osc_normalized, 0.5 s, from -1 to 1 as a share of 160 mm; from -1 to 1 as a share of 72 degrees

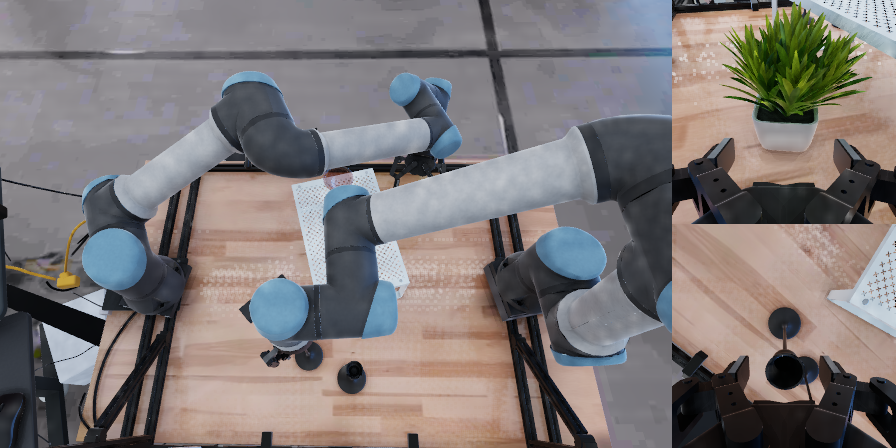R -165 68 230, 0 0 -100, 67 -74 0, 61. L 251 -206 68, -82 19 -54, 23 97 1, 85. Camera -283 -15 1031, 42 2 -91, 1 -100 -1

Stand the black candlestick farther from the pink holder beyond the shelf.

[0.000, 0.001, 0.049, 0.000, 0.000, 0.000, 1.00, 0.000, 0.000, 0.000, 0.000, 0.000, 0.000, -1.00]
